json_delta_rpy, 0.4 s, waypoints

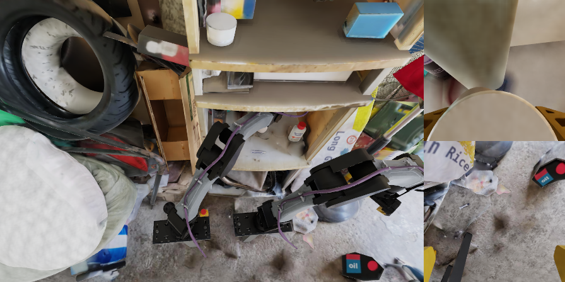R 44 -518 594, 1 -11 -99, -86 -51 5, 93. L 443 -232 631, 72 -13 -69, -19 -98 -2, 60. Camera -127 35 1349, 51 -3 -86, -8 -100 -2

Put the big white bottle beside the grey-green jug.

{"right": {"position": {"x": 0.1, "y": 0.1, "z": -0.1}}, "left": {"position": {"x": 3.7, "y": -0.3, "z": -10.9}, "rotation": {"roll": -0.4, "pitch": -0.5, "yaw": 1.4}, "grip": 0.21}}
